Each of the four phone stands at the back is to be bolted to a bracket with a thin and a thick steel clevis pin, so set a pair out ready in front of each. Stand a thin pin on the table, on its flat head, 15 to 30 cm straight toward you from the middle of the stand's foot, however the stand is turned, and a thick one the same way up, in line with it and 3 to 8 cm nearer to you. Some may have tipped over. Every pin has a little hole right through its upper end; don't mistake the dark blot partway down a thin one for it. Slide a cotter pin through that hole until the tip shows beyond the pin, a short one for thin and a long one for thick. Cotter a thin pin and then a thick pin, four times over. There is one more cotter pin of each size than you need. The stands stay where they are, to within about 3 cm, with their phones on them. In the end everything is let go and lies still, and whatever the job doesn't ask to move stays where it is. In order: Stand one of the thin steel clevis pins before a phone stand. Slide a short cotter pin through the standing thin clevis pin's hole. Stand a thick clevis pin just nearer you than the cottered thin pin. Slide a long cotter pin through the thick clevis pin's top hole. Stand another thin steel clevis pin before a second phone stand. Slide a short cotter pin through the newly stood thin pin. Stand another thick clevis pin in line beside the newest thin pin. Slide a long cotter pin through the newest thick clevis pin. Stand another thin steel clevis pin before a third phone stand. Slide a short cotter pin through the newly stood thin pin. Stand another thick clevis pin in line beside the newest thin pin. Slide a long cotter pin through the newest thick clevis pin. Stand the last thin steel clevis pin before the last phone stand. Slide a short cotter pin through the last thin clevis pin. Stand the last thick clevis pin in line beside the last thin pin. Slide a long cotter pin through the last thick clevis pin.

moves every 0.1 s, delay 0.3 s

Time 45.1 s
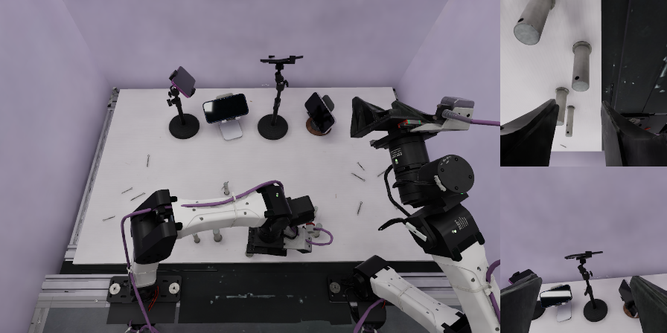C558 R562616360489472595593530520086 L503720322498600500492500400042

L499498498
L499498498
L499498499
hold
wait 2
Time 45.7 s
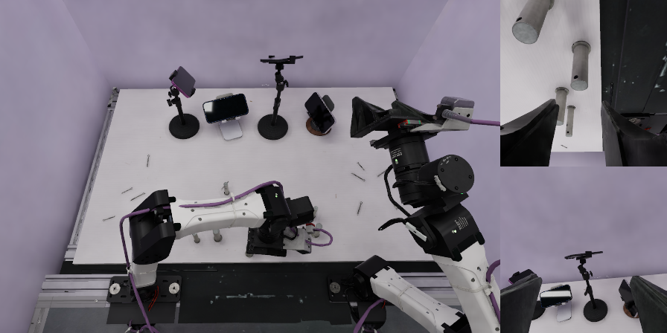C558 R562616360489472595593530520086 L503719322499600500492500400042

hold
hold
hold
L499510500500501500500
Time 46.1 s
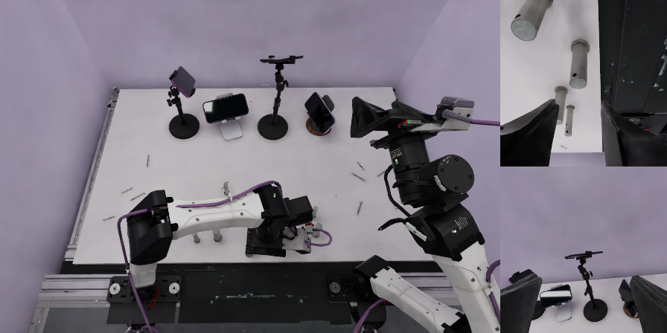C558 R562616360489472595593530520086 L503719321500600500492500400042

L499518501500503500500
L499523501501504500500
L503520502501504499500
L506513503501503498500
L506511503
L504511503
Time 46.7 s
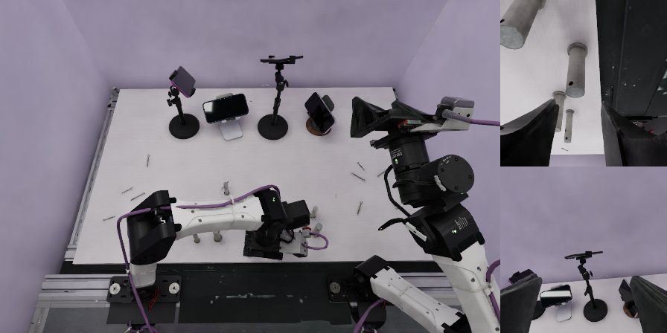C558 R562616360489472595593530520086 L501724321498600499490499401042

L501513502
L501513502500501501500
L501514502
L501514502500502501500
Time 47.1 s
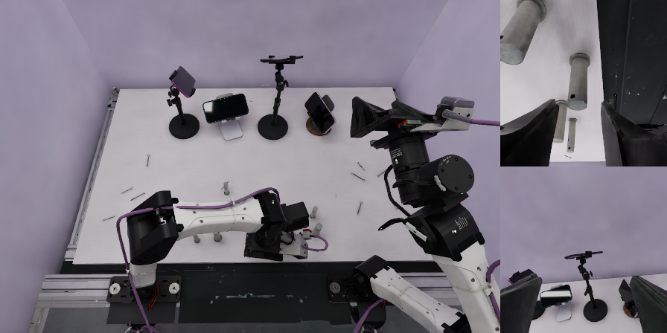C558 R562616360489472595593530520086 L502726321500600500488500401042

L501513501
L500511501
L501509501
L500508501
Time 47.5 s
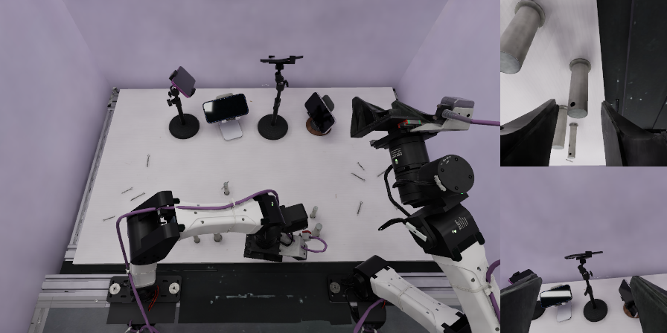C558 R562616360489472595593530520086 L502729322501600500487500401042

L499508500
L499508500
L499507500
L499504500
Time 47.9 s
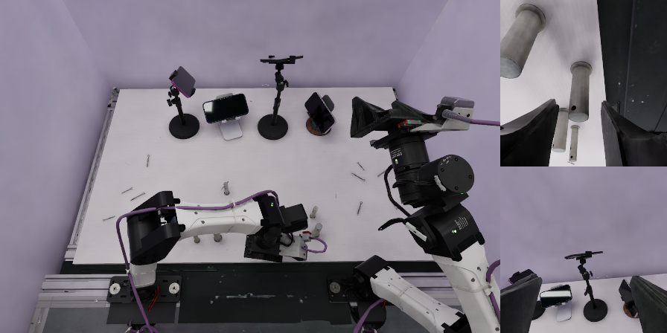C558 R562616360489472595593530520086 L503729322502600500486501401042

hold
hold
hold
L500499500501500500460
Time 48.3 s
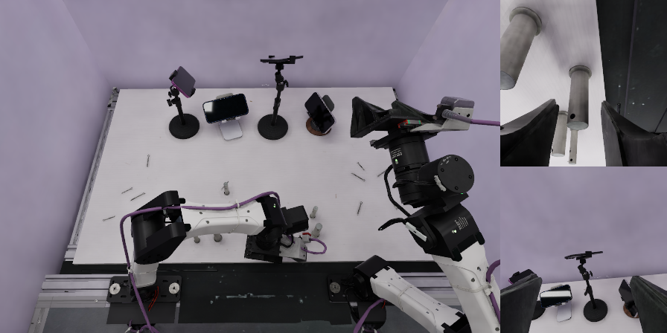C558 R562616360489472595593530520086 L502731322500600500486500401042

L500499500501500500460
L500499501501500500472
L500499501501499500482
L500499501500499500482
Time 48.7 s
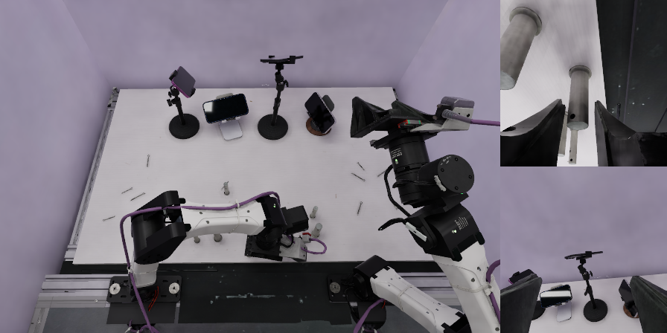C558 R562616360489472595593530520086 L502731322500600500486500401024

L500499501500499500482
L497492507500497500490
L494486513501495500490
L488485525501490500490
L482484537501485500490
L483484538501485499490
L482485539501484498490
L483485538501483498490
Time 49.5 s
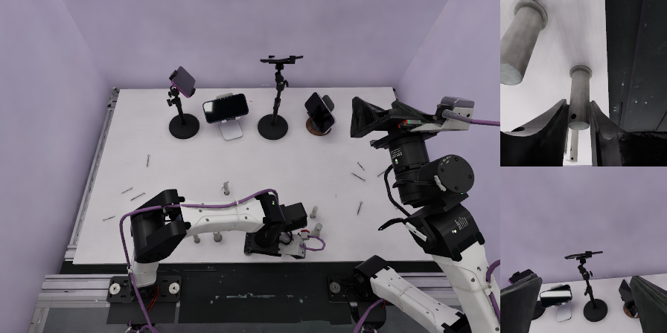C558 R562616360489472595593530520086 L501731325499600499490499401019

L486485535501484498490
L484485538502483498490
L485487538502483498490
L485489536501483499490
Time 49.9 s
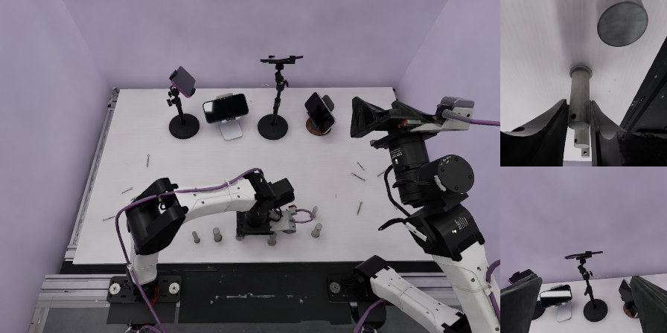C558 R562616360489472595593530520086 L494731336498600499507499400019

L485492534501484499490
L488495528500487500490
L490497522500490500490
L493496519500492500490
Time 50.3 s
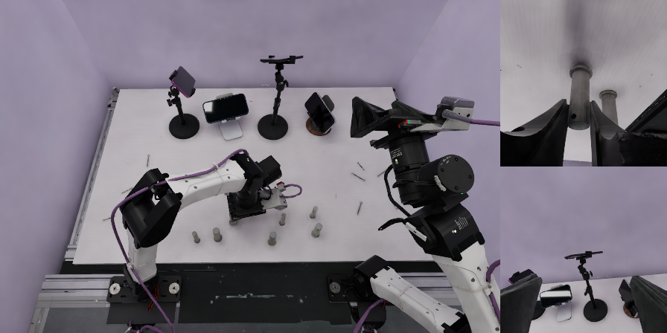C558 R562616360489472595593530520086 L489729348500600500523500403019

L494495517500493500490
L497493513501494499490
L498496510501495499490
L498498508501496500490
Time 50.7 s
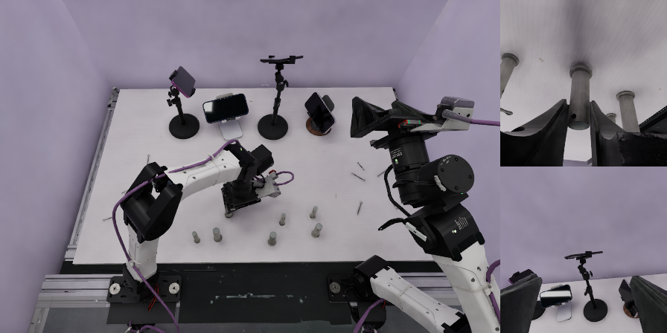C558 R562616360489472595593530520086 L486730354499600500532500405019

L499501508501496500490
L498504509501496499490
L498505510501496499490
L499503509501496499490
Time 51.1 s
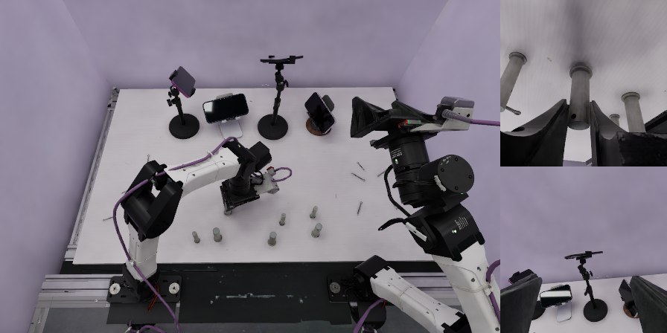C558 R562616360489472595593530520086 L485730355499600500534500406019

L498502506500496500490
L498502504500497500490
L498501504
L498502504
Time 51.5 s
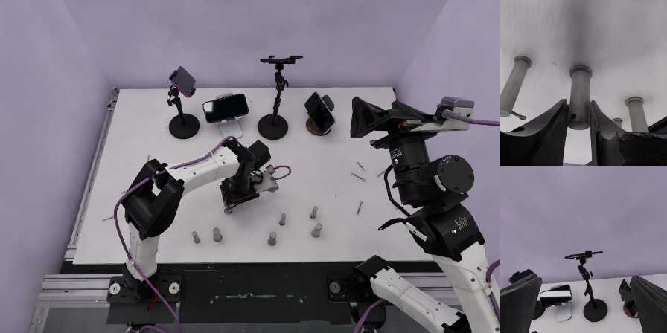C558 R562616360489472595593530520086 L485731357500600501535501406019

L497501503500497500490
L498501503
L498501503
L498501502
L499501502
L499501501
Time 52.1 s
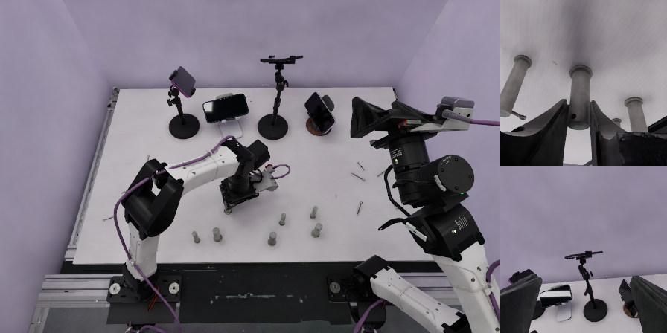C558 R562616360489472595593530520086 L485731357501600500537500407019

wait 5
L499501501500500501525
L499501501500500501525
L499501501500500501524
L502497500
L504494500
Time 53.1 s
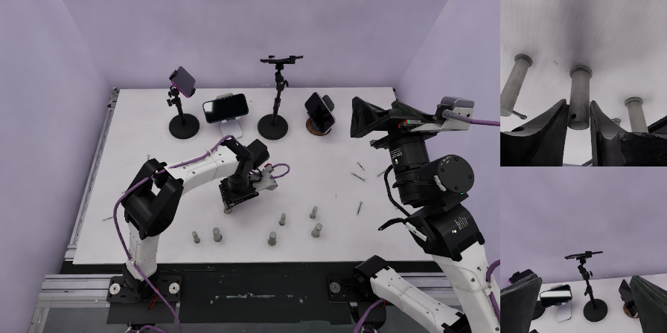C558 R562616360489472595593530520086 L484732357500600500538500408030

L505493500
L504494500
L504481500
L504468500
L489465500501497498500
L472468497500493499500
L462478493498491501500
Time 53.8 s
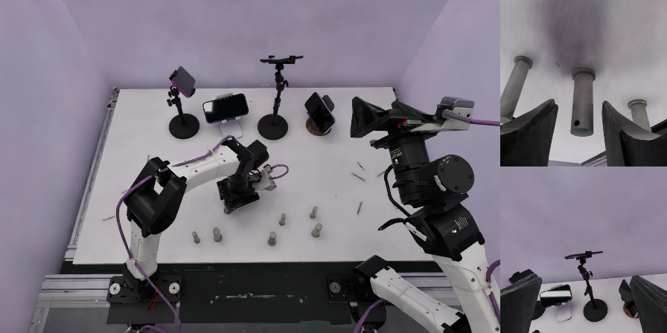C558 R562616360489472595593530520086 L484732358499600499539500408044

L452489493497487503500
L449498493495486504500
L446502493495485503500
L459501493496488502500
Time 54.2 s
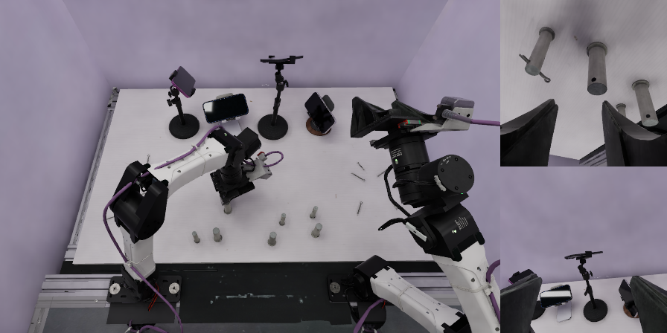C558 R562616360489472595593530520086 L480722360503600504544503410044

L460500495497488502500
L461501498497487501500
L453503499496484502500
L462504498496488502500
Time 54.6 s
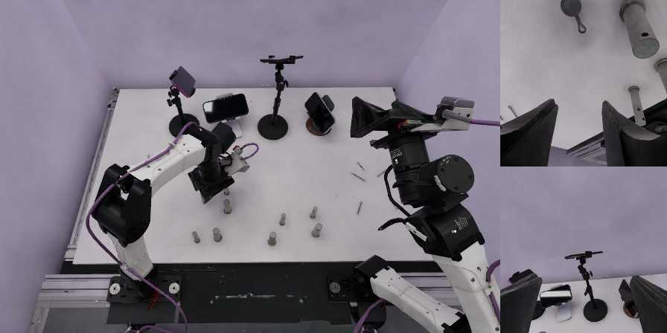C558 R562616360489472595593530520086 L465721361501600503557502418044

L465503498497488501500
L465503499497488501500
L459503501497486501500
L453503505497483501500
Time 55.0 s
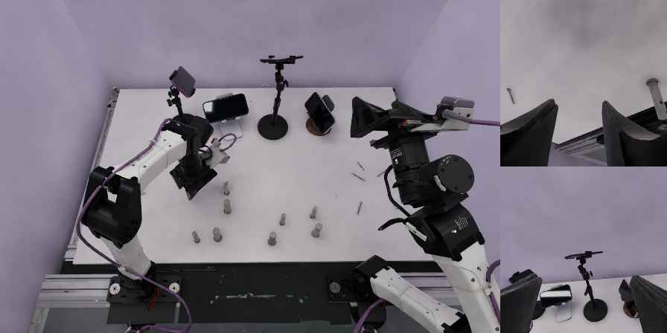C558 R562616360489472595593530520086 L453721363500600503569502428044

L454504506497483500500
L459504506497485500500
L460505510497485500500
L461507514497485500500
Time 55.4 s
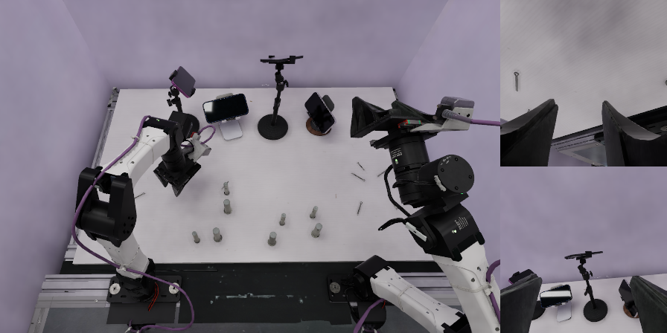C558 R562616360489472595593530520086 L442721366500600503580502440044

L463507517497485500500
L462510518497484500500
L463512519497484500500
L464513520498484499500
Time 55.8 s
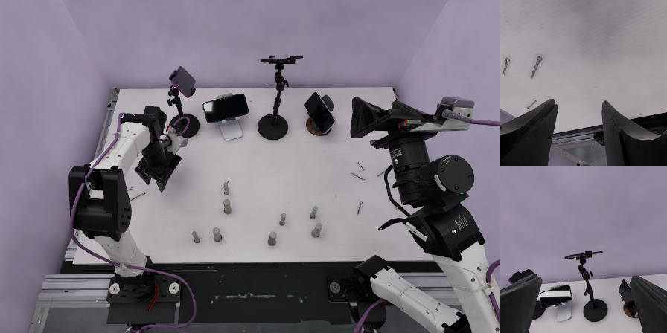C558 R562616360489472595593530520086 L428721370499600503590502456044

L472523521498483499500
L481532522498481499500
L488538522498482499500
L494532532499482499500
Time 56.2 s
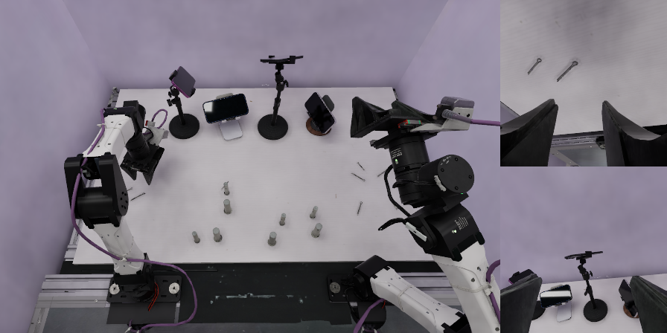C558 R562616360489472595593530520086 L417724376499600502596501471044

L496521541501482500500
L497513549502481500500
L499508535501485500500
L500507528498488499500
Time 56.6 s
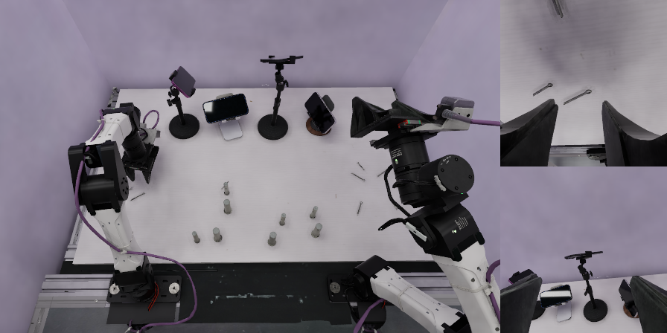C558 R562616360489472595593530520086 L413733383500600498599500487044

L502506521495491499500
L502504524495493499500
L503506519495494499500
L504507505493496498500
